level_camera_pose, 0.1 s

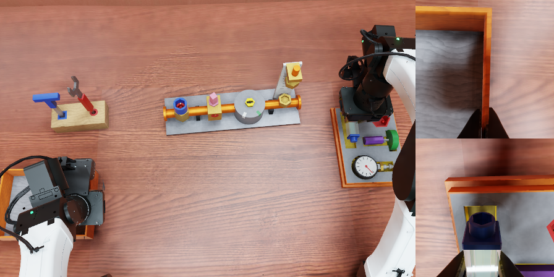R 319 837 354, -2 100 -10, 100 2 0, 22. L -274 841 165, -2 95 32, 100 2 2, 4. Camera 896, -2 94 35, 100 2 0
R580709339498600490600502500022 L431710291498595532600502502004

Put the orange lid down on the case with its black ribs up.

R579710337500600491600500502000 L431710291498595532600502502000
